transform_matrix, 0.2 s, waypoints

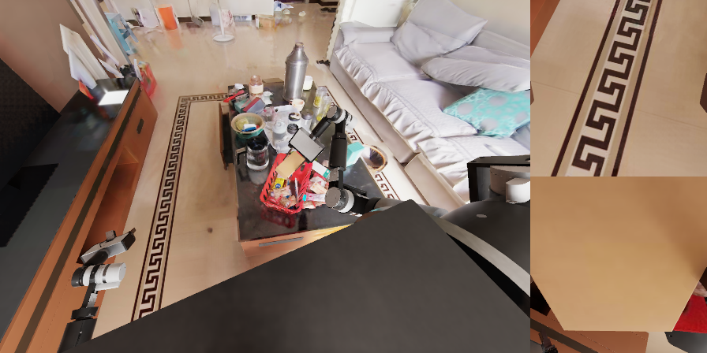R 601 -360 184, 2 50 -86, -87 -42 -27, 71. L 616 470 32, 72 1 -69, 3 -100 1, 74. Base. Head -23 54. Camera 133 -27 867, 53 -22 -82, -38 -93 1
right matrix: 0.499 -0.867 0.019 0.601 -0.754 -0.423 0.503 -0.360 -0.428 -0.265 -0.864 0.184; gripper: 0.071
left matrix: 0.690 0.026 0.724 0.616 0.023 -1.000 0.014 0.470 0.724 0.007 -0.690 0.032; gripper: 0.074
base: 0.000 0.000 0.000
head: -0.398 0.948

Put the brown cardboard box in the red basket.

right matrix: 0.577 -0.805 -0.138 0.576 -0.698 -0.573 0.430 -0.317 -0.425 -0.151 -0.892 0.167; gripper: 0.060
head: -0.395 0.946
